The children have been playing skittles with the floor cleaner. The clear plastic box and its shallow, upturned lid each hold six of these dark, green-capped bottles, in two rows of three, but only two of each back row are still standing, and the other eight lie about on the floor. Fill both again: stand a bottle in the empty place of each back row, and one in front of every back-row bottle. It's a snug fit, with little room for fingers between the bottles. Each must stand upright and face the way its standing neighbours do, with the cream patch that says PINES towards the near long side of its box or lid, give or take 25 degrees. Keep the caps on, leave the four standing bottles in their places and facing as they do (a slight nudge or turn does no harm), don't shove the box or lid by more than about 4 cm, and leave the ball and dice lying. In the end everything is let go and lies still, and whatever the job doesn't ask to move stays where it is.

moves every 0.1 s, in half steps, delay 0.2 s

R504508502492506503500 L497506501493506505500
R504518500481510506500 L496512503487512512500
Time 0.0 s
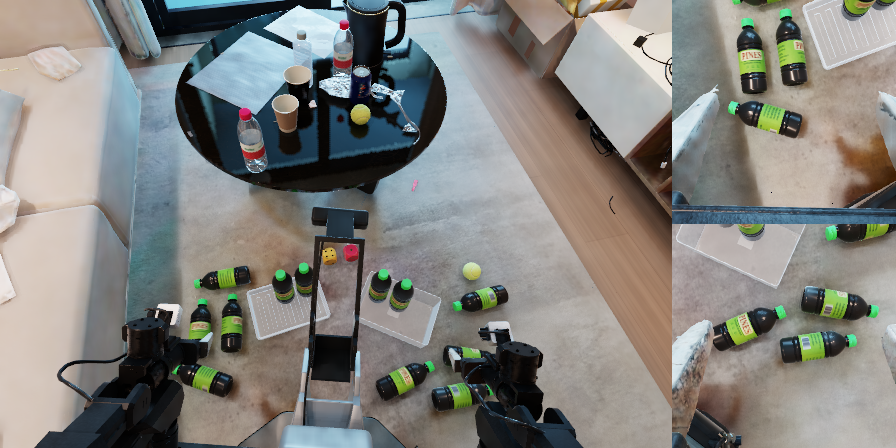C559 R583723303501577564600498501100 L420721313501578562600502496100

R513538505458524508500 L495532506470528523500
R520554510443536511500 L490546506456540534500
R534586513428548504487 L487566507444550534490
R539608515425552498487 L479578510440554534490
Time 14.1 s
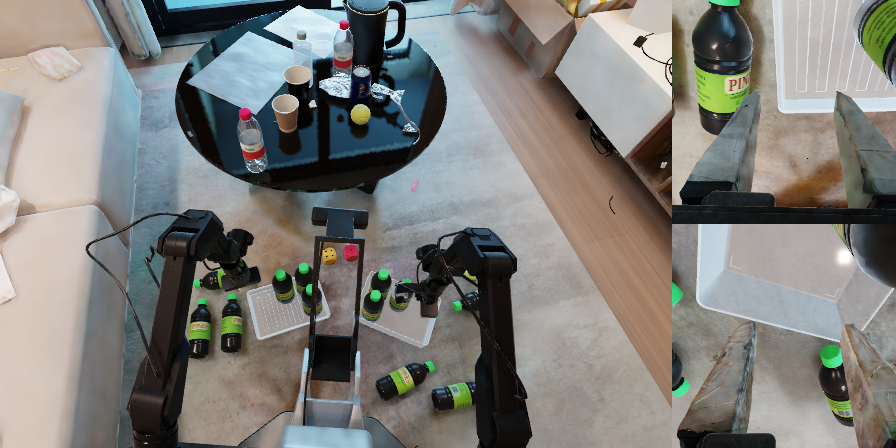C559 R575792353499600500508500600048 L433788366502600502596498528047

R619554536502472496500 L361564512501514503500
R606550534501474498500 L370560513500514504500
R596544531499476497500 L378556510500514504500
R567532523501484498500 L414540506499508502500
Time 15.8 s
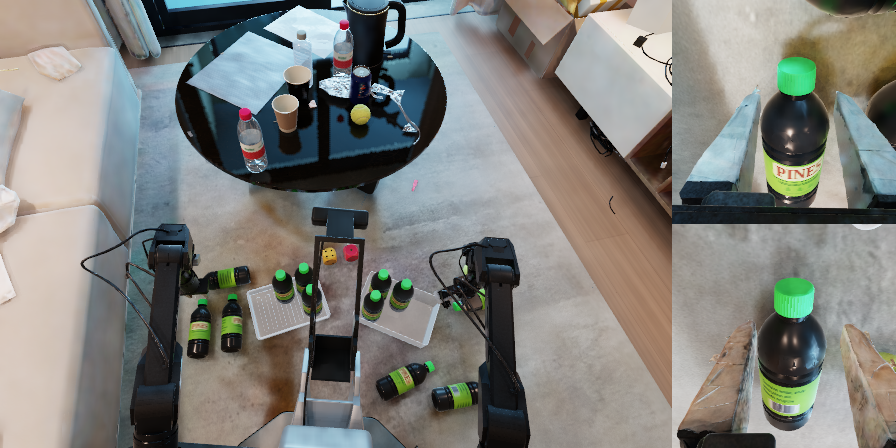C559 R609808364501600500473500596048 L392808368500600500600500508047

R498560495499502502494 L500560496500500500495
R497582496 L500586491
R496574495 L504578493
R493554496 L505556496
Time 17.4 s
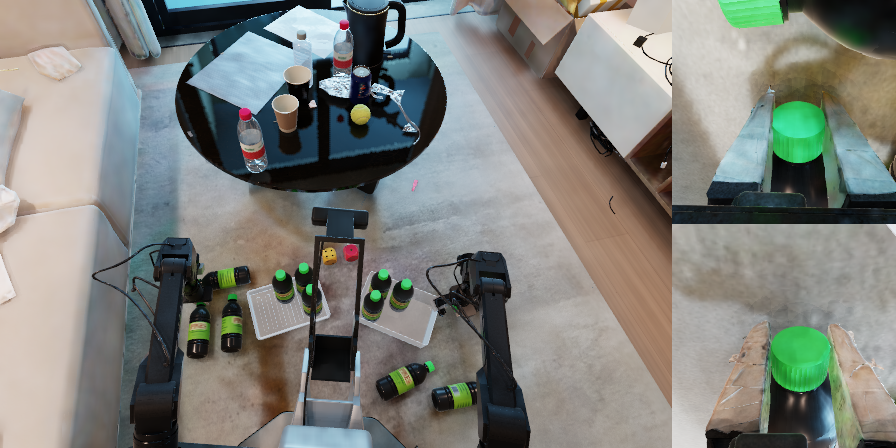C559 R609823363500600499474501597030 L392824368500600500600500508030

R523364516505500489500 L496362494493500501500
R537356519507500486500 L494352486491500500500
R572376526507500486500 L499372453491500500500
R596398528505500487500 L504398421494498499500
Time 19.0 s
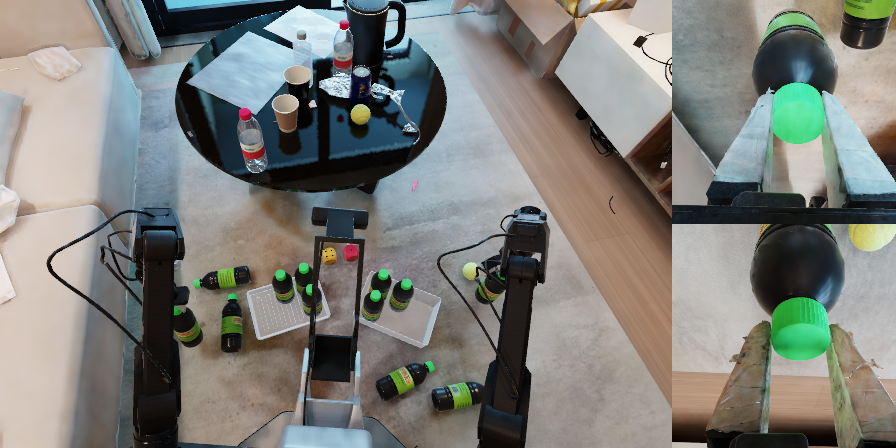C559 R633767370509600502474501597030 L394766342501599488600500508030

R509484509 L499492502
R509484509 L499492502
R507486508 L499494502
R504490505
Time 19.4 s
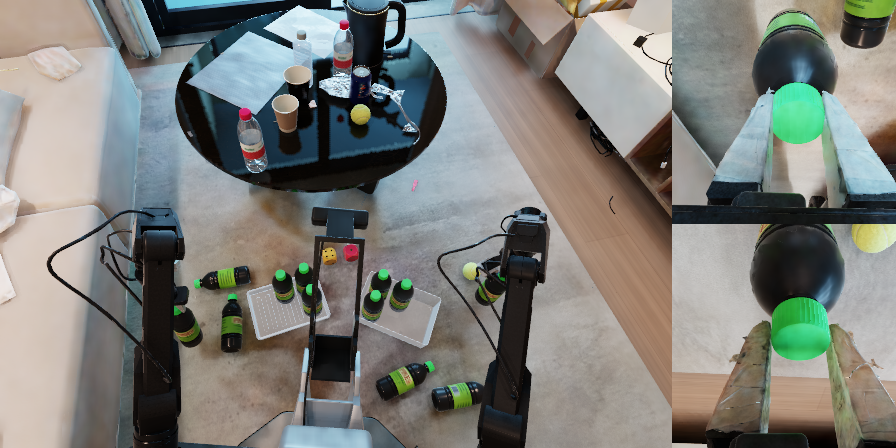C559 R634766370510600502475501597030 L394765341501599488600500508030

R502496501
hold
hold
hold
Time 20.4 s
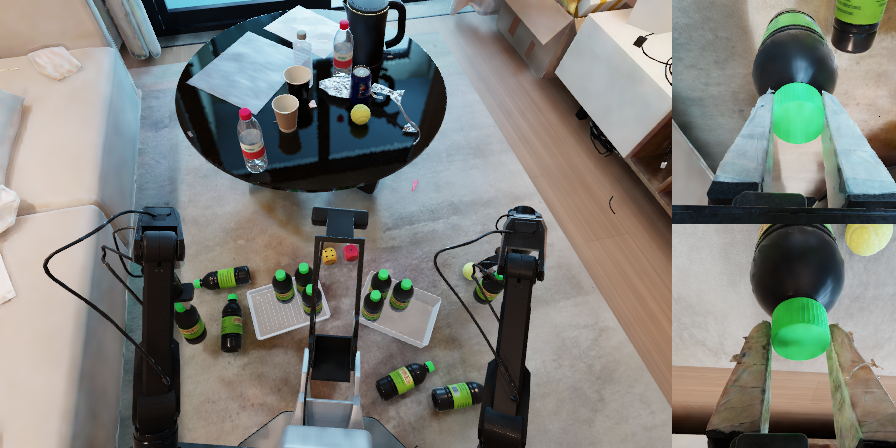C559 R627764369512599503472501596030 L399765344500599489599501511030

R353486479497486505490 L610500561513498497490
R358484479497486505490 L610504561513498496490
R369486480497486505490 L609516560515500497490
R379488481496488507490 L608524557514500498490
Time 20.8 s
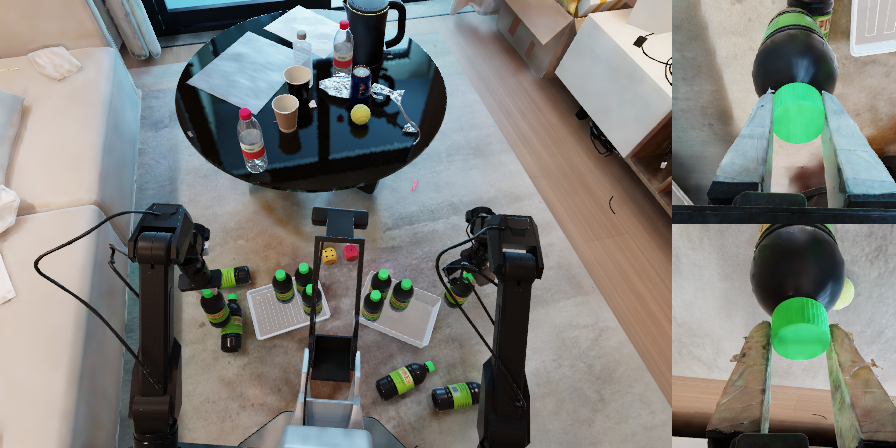C559 R601761365511599502465502594030 L417764355499600495599502515030

R417514487497490505490 L599532553513498497490
R445536490498492504490 L594534550513498496490
R476562490 L575540543513500497490
R492578489 L561544535511500496490
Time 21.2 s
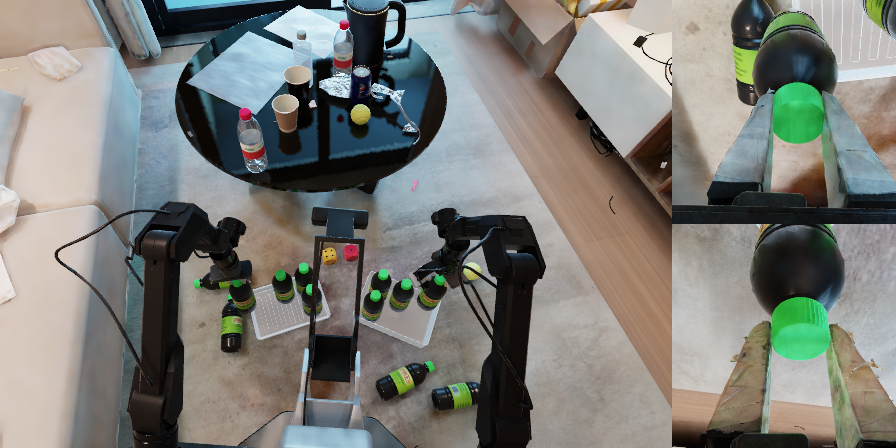C559 R582761363508600502458501591030 L435769365498600503598501518030

R497584492 L533554519508500497490
R502584492 L513558509
R500570491 L504548502
R496556491 L500536500
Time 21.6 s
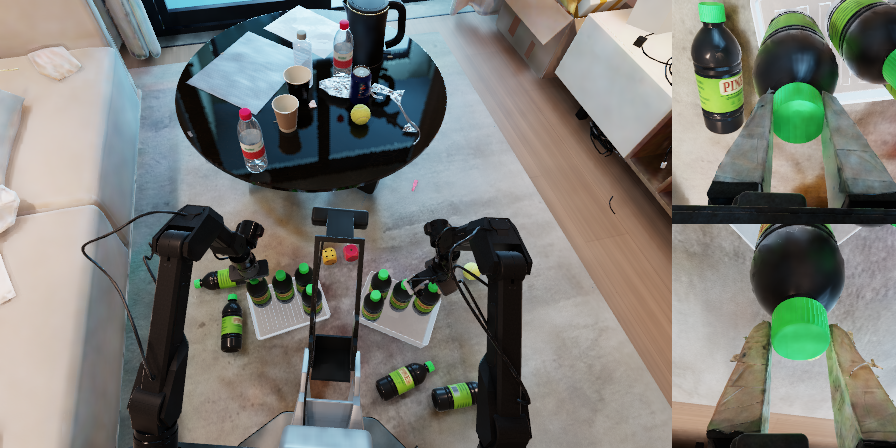C559 R581774363509600502458502591030 L443778370499600508598499518030

R494530495 L504516506
R494512499 L506504510
R493502501 L508498511
R494502499 L508498511
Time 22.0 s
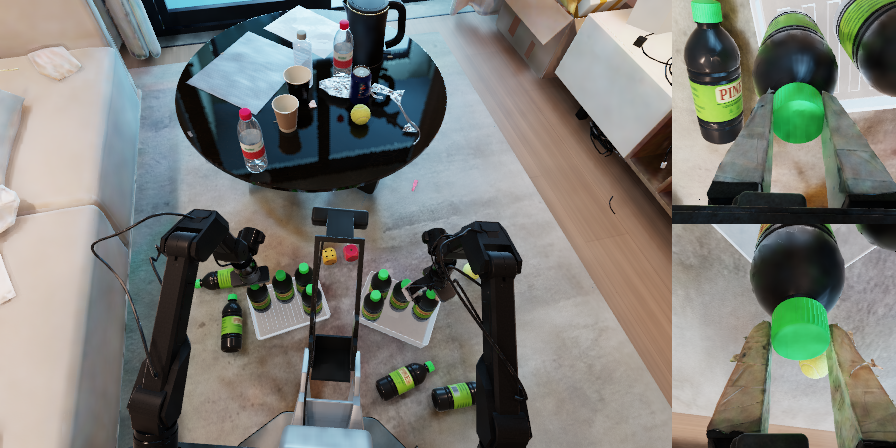C559 R581783362509600501458503591030 L443784368498600507598500518030

R493502496 L507498508
R493502496 L507498508
R496502495 L505498507
R497502496 L503498504
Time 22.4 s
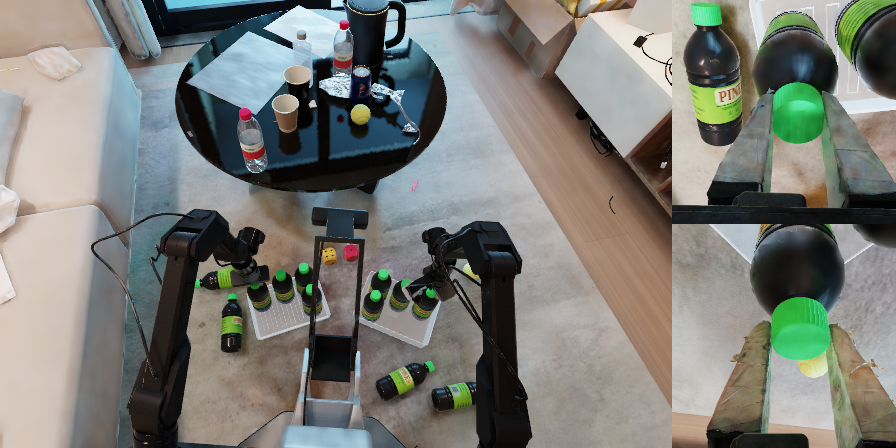C559 R581783363509600502458502591030 L443784369499600508598500518030

R497502496
hold
hold
hold
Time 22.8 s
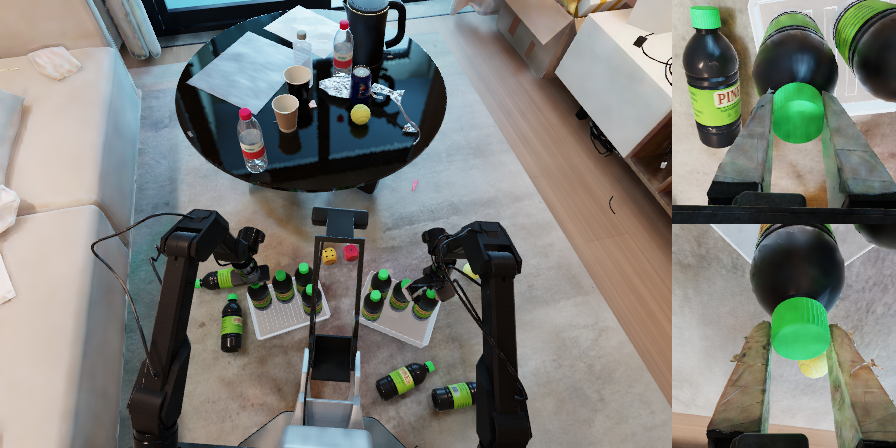C559 R581783362509600501458503591030 L443784370499600509598499518030

hold
R497504501 L504502502
R495508502 L504506502
R496510503 L504508502
R498508504 L502510496
R500504504502500501519 L500508496497500501519
R500502504502502501519 L499506497497500501519
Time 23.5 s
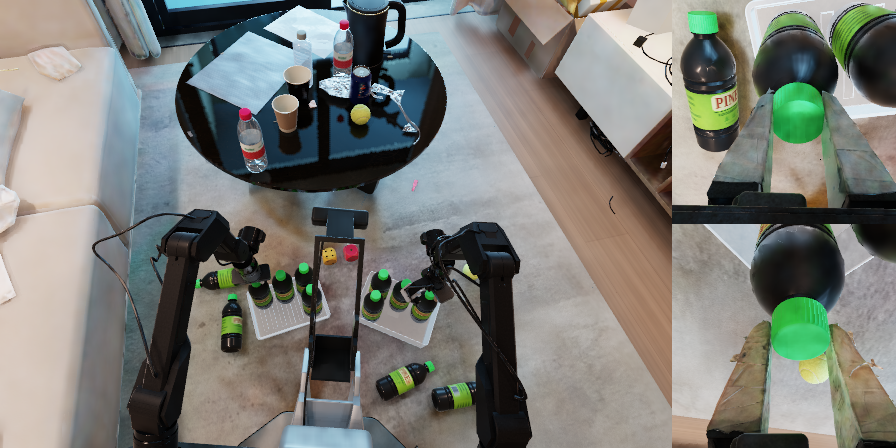C559 R581785362509600500457503590030 L443785370499600510598499518030

R501502503500502500513 L500504496497500501512
R500506500 L498512486
R502508496 L497514480495500502500
R502506496 L497514480495500502500
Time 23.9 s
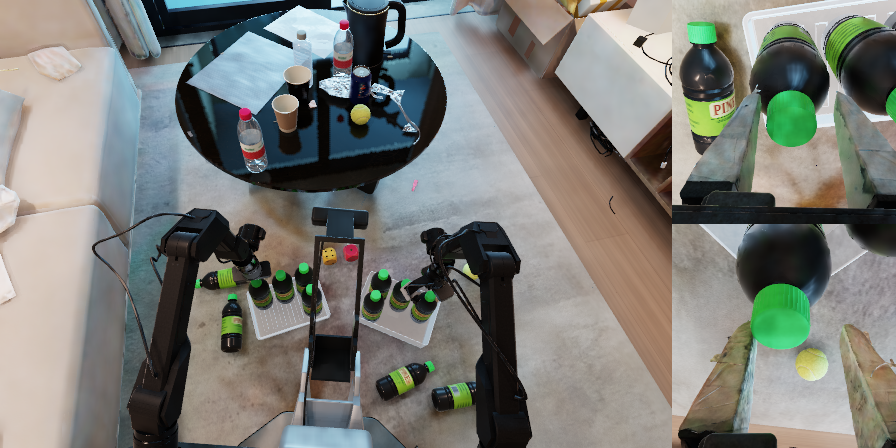C559 R581784363509600502458502591048 L444784373500599512598498519047

R500504496 L498510486
R499488497 L496494489
R501470498 L497480492
R508454493502502501500 L496464495498494499500
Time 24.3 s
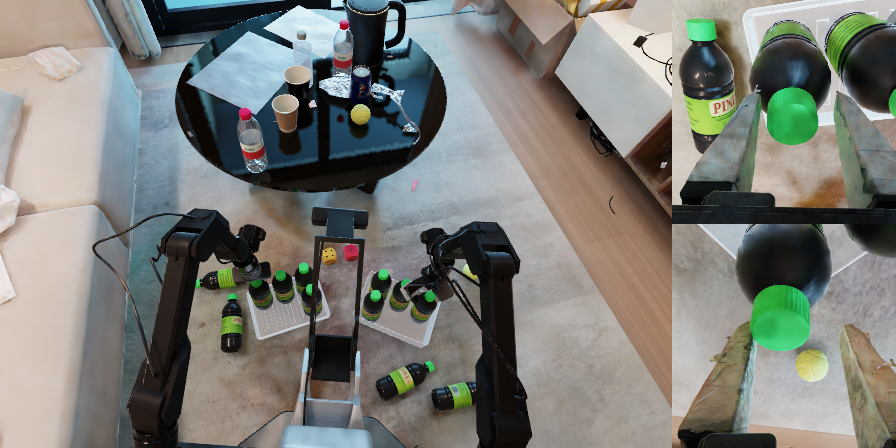C559 R580784363508600501458502591048 L444784372500599511598498519047

R515444488504504502500 L495448506501490498500
R542468452501512503500 L474464520502470496500
R570492424501518503500 L456484529500450496500
R586524393497518501500 L420516533499434497500
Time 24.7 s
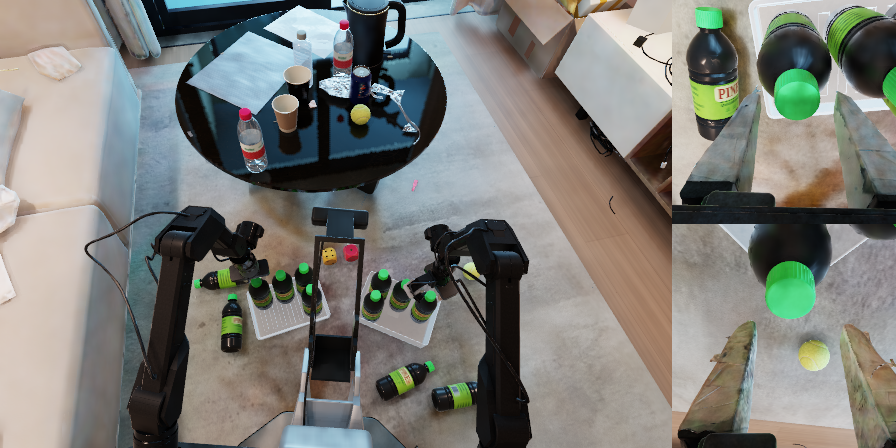C559 R582777361506600503460500592048 L443778372500599510597497525047

R583544381496516500500 L400538534500424496500
R576556377495512502500 L384558524499422497500
R572560377495512502500 L380568520498424499500
R570564376496512500500 L379570517498428499500
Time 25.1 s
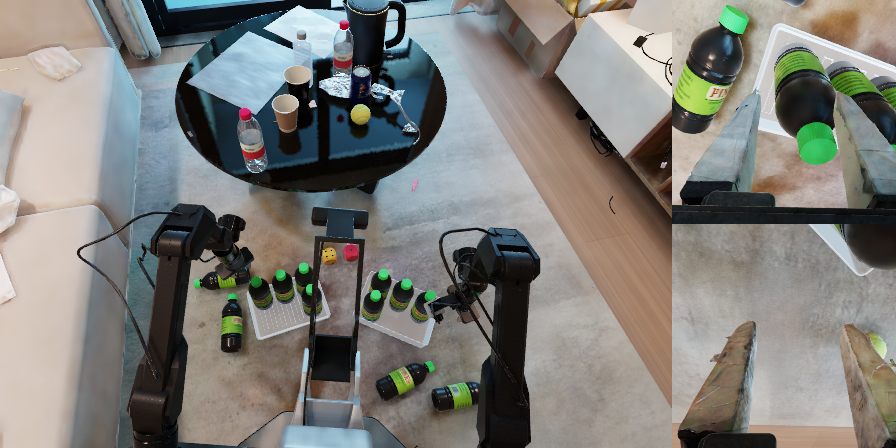C559 R596781344503600504470498595048 L429781378501600510573493568047

R568566375496510500500 L380570515501430498500
R566566374493510501500 L382570512501430498500
R566566374493512501500 L382570512501430498500
R561562385496512500500 L393564513501438498500
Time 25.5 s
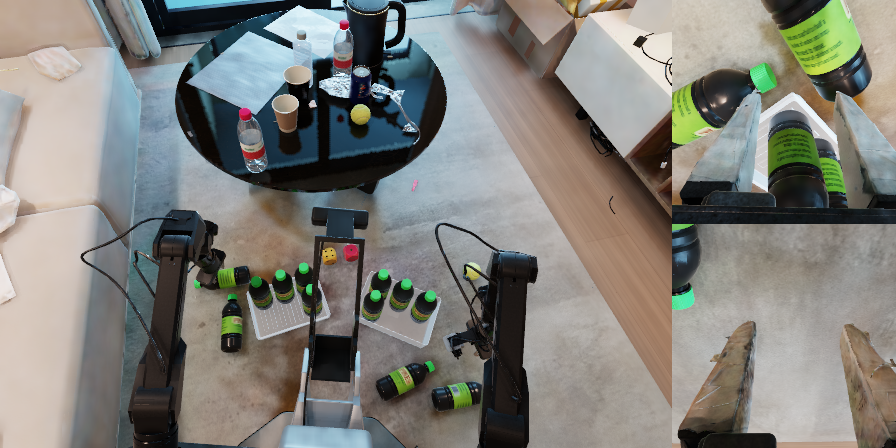C559 R608794322501600503476497597048 L408794381499600509528492596047

R555558391496510500500 L402558508501444498500
R538542421496506500500 L430542505501462498500
R526526444496506500500 L452528502500478500500
R514510478 L478512500500488500500
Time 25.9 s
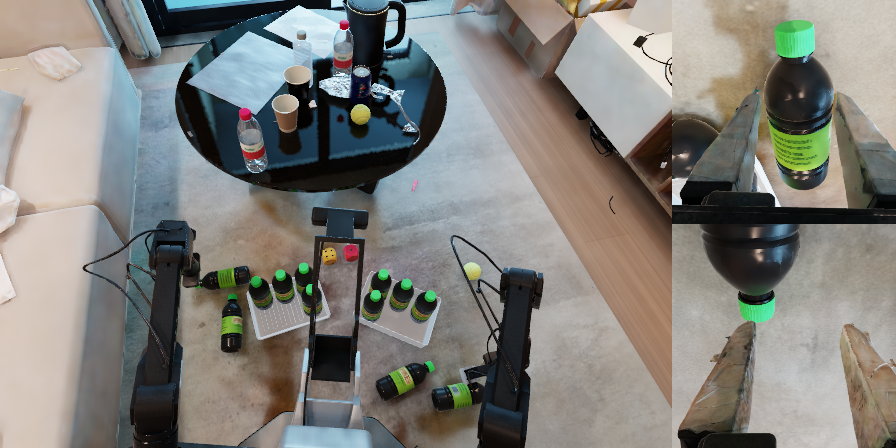C559 R619806302500600501482499598048 L389806384498600509486491599047

R509502491 L491502504
L496498503
L496498503
L497498501
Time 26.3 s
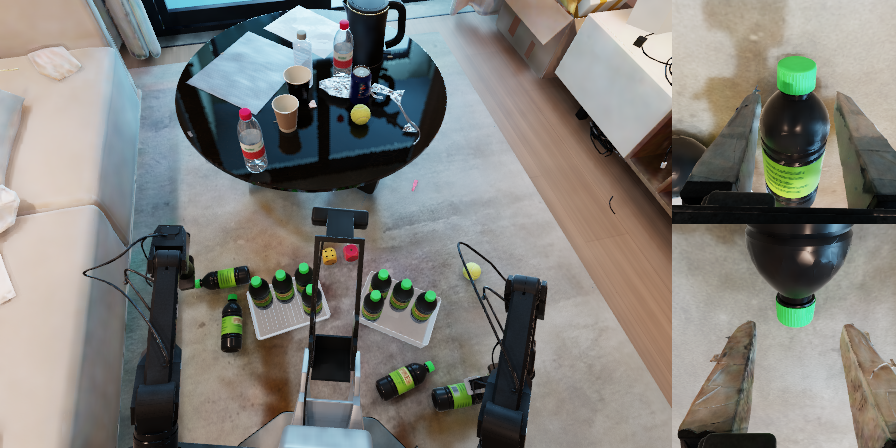C559 R621808297500600500484500599048 L385809383498600508479491597047

L496498500
L497498501
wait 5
R506514501 L499514502500500500496
R513528502 L499528502
R517560502500498500495 L501560503498502499495
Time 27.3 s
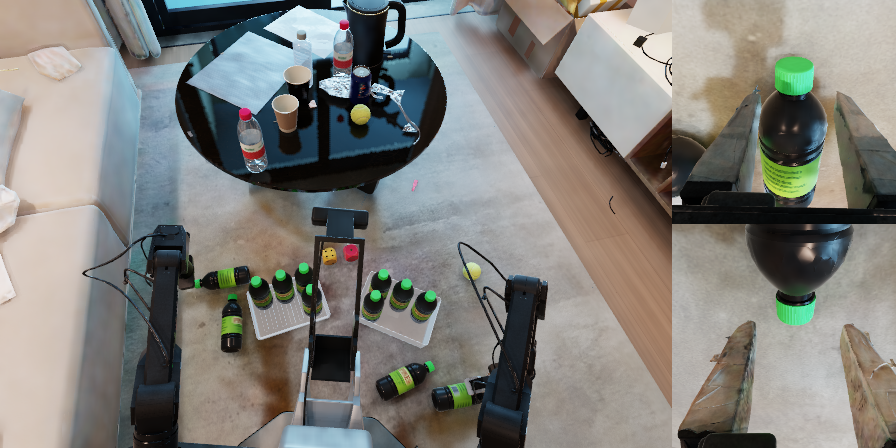C559 R622809297500600500484500599048 L385809384498600509479491597047

R518582500500498500495 L500588496
R510574498499500502495 L504582493
R499554497 L505560494
R496528500498500499491 L504528497498500499495
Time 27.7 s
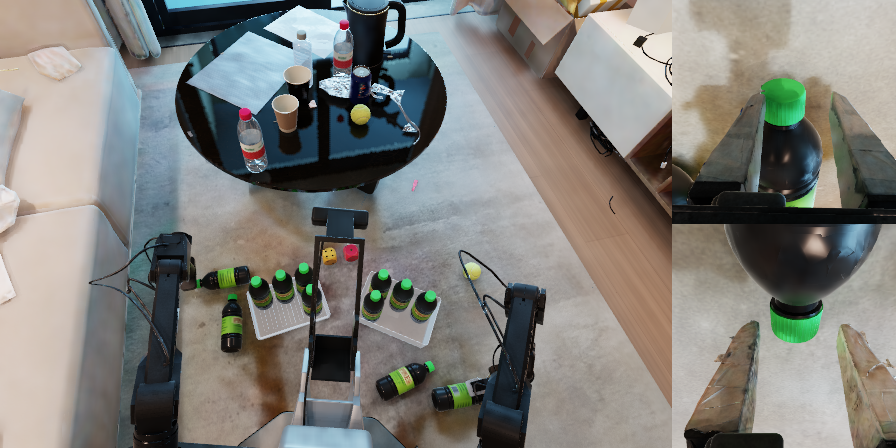C559 R626819298500600501483499599043 L384819385498600509479491597041

R496510500498500499491 L504506506502502501495
R496504500500500500491 L504500505500502500491
R498502499500500500491 L504500502500500500491
R496502498499500502491 L504502500500500500491
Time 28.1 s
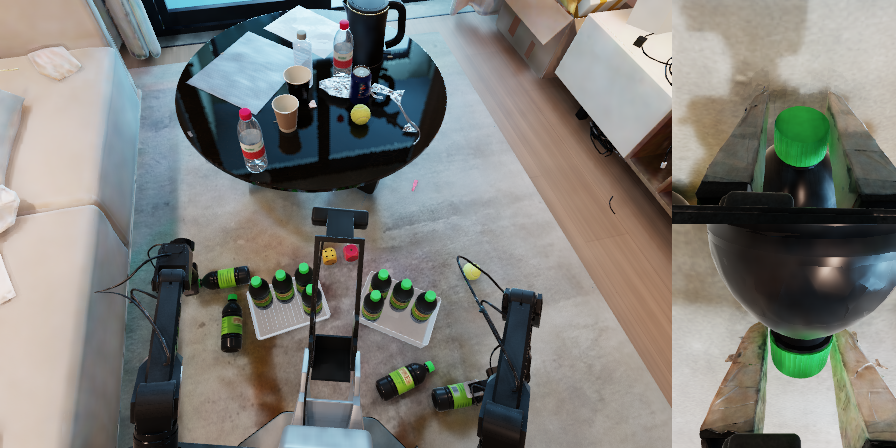C559 R626824298500600501483500599033 L384824384498600508479492597035

R496502498499500502491 L504504497500500500491
R498502499500500500495 L504502497500500500495
R498502499500500500495 L504502497500500500495
R496486498499500502495 L504486497498500499495
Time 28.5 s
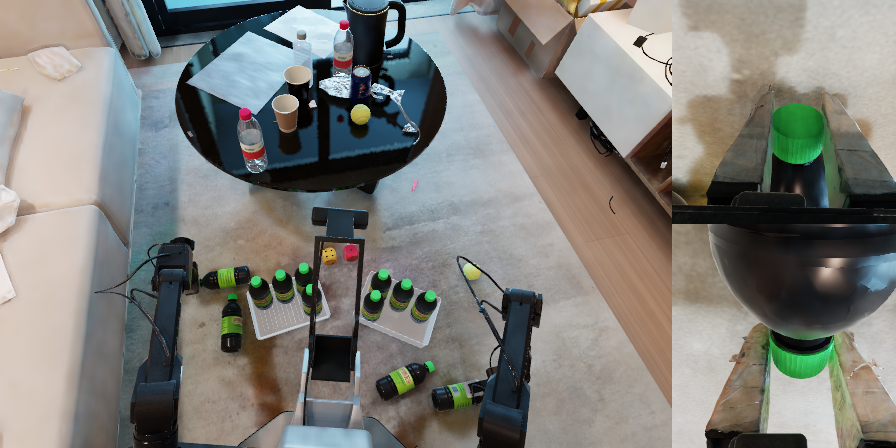C559 R626824297500600500483500599031 L384824385498600508479491597030

R496470498499500502506 L505470496498500499506
R497426501498500504500 L505426498499502497500
R497392501499500506500 L504388505500502496500
R489366499499502511500 L512356520501502489500
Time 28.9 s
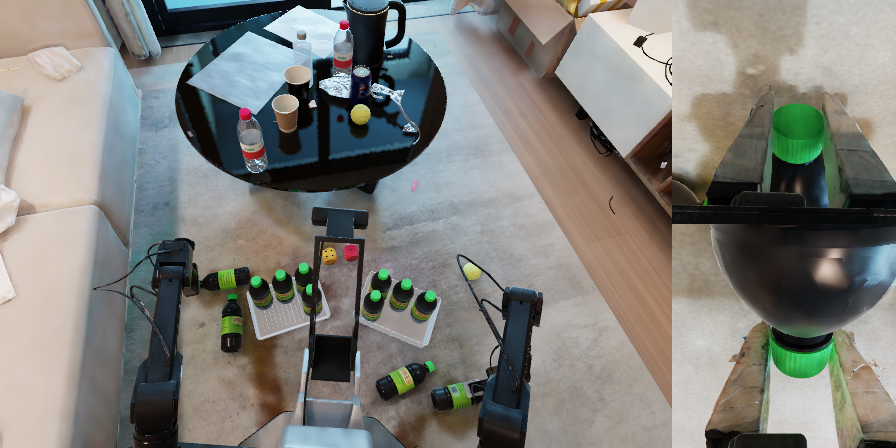C559 R624819297498600500482500598031 L386821381499600505478495597031

R483358498498502513500 L516346526499500488500
R450378492498502513500 L546366533499500488500
R423402488497502510500 L573392537500500491500
R404438482498502508500 L592434536501500494500
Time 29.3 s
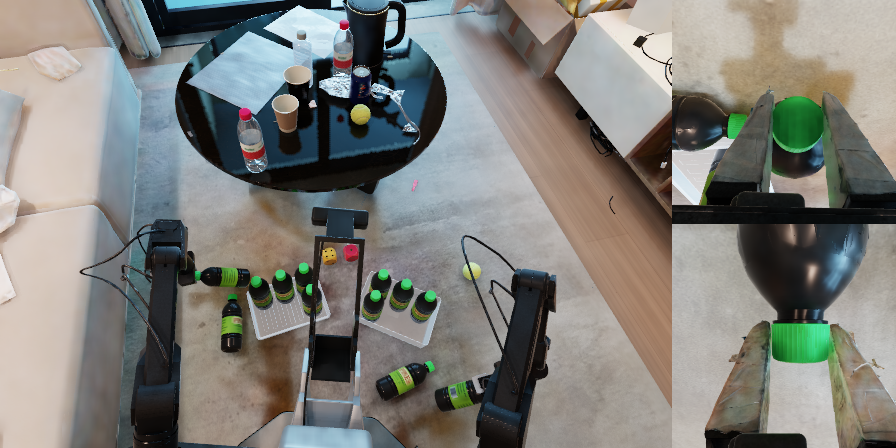C559 R620798296490599498482500598031 L390799383507600502479500598030

R398464484 L600460533
R425458489 L572454526
R444442492501498507500 L550440516503504495500
R479412498 L519408512
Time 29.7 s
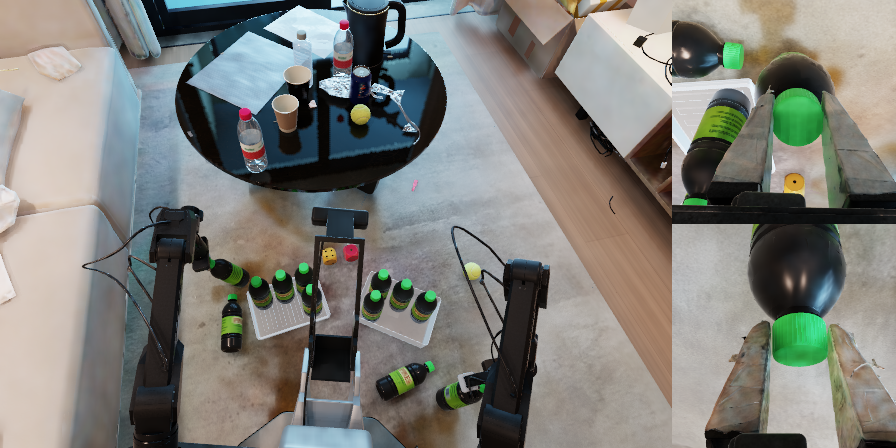C559 R604786294487599497483500599031 L406787388509600501478501598030

R494392499 L503376517506500501500
R503408499 L496386525511500501500
R503438504 L496414525511500501500
R504470505 L500456513
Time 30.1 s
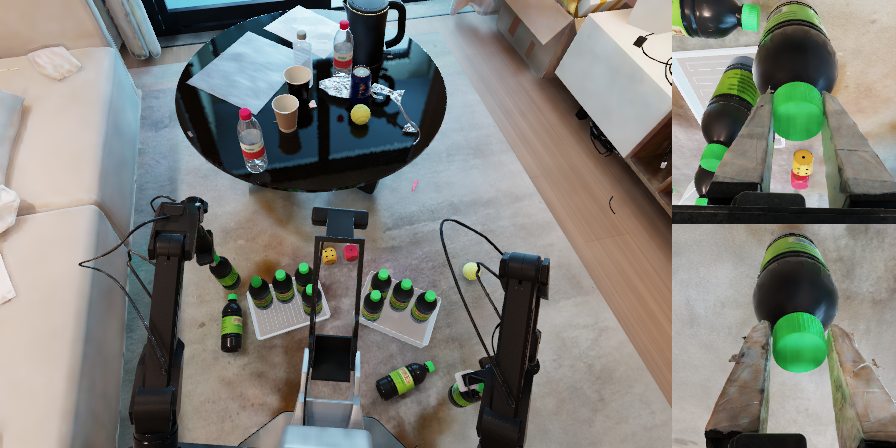C559 R599771293484599497482500598031 L411773387511599498479504598030

R504488505 L499478506
R502496501 L498484508
L499484511
L498482513
